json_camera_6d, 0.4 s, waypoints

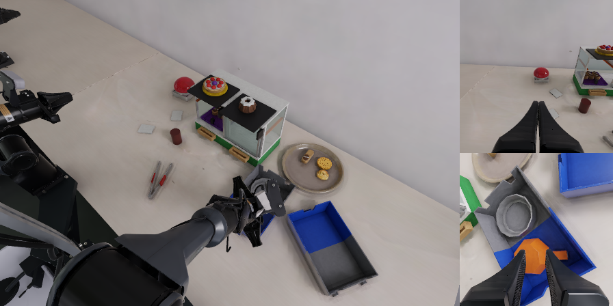R 63 148 660, 30 18 94, 27 93 -26, 24. L -459 -157 710, 60 -46 66, 79 49 -38, 0. Camera 698, 0 -63 -78
{"right": {"position": [0.063, 0.148, 0.660], "rotation": [0.915, -0.334, -0.226, 0.272, 0.925, -0.264], "gripper": 0.024}, "left": {"position": [-0.459, -0.157, 0.710], "rotation": [0.147, -0.743, -0.653, 0.787, 0.488, -0.378], "gripper": 0.000}}

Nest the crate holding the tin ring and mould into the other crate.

{"right": {"position": [0.119, 0.149, 0.671], "rotation": [0.817, -0.542, 0.196, 0.564, 0.683, -0.464], "gripper": 0.024}, "left": {"position": [-0.459, -0.157, 0.710], "rotation": [0.145, -0.743, -0.653, 0.787, 0.487, -0.379], "gripper": 0.000}}
